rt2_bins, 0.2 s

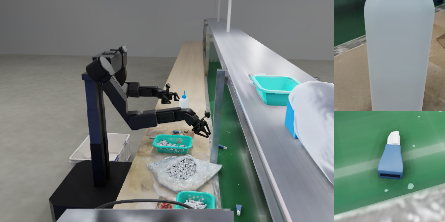R 640 -232 62, 73 -21 -65, -28 -96 0, 43. L 407 251 106, 72 -67 -14, -68 -73 1, 96. Camera 554 -1829 788, -9 93 -34, 100 10 0

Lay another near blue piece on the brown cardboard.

0 147 121 120 128 127 126 142 128 128 128 128 128 128 10
